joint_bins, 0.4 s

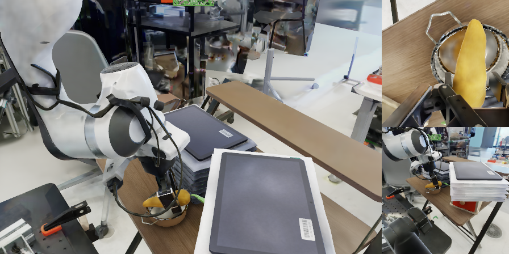R joints 20 28 -18 -137 -30 177 65, 531 39 41, 23 -12 -97, 49 87 0, 53. Camera 240 -432 572, 50 70 -51, 81 -58 0

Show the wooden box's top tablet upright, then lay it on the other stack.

128 128 128 128 128 128 128 154
